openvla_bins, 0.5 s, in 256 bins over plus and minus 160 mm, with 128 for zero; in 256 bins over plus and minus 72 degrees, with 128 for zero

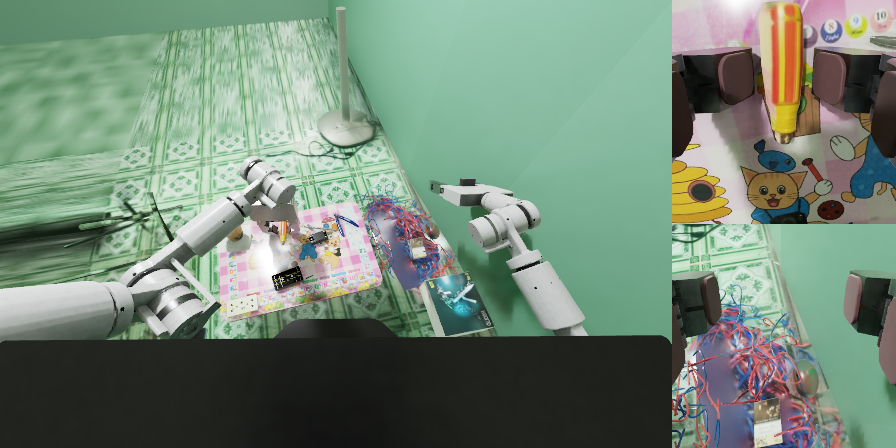R 421 -149 1035, 0 -29 96, 100 2 1, 101. L -207 29 1084, -1 37 93, 100 -1 2, 34. Base. Camera 958, 0 -51 -86

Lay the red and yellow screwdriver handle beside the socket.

128 128 128 128 128 128 255 128 124 128 129 128 128 57 128 128 128
